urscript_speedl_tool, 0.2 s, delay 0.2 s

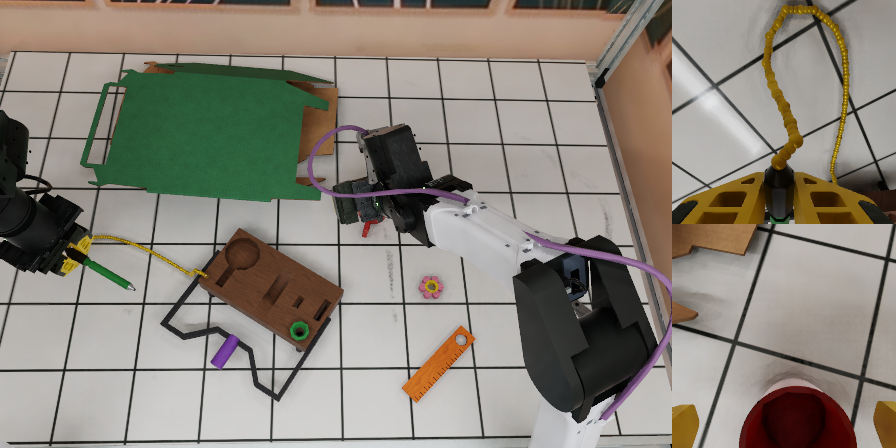R 96 799 450, -18 81 55, 95 1 31, 84. L -325 751 312, 19 98 4, 48 -12 87, 13. Camera 859, 4 90 44, 100 -5 0

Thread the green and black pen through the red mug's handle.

speedl(in_tool([0.004, 0.001, 0.001, 0.01, -0.01, 0.00]), a=5) # right
rq_move(22) # right
speedl(in_tool([0.018, 0.073, 0.002, -0.12, 0.03, 0.00]), a=5) # left
rq_move(255) # left
